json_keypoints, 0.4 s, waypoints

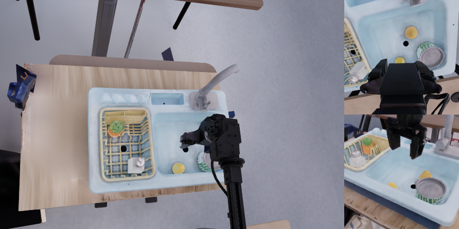R 285 -54 151, -2 0 -100, -26 -97 1, 56. Camera 162 241 820, 28 -33 -90, -15 -94 30
{"arm": {"points": [287.8, -54.3, 270.9, 294.8, -17.6, 150.7, 275.3, -91.0, 151.1]}}

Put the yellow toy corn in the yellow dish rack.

{"arm": {"points": [322.6, -90.9, 230.1, 332.3, -55.9, 109.6, 317.1, -130.4, 110.7]}}
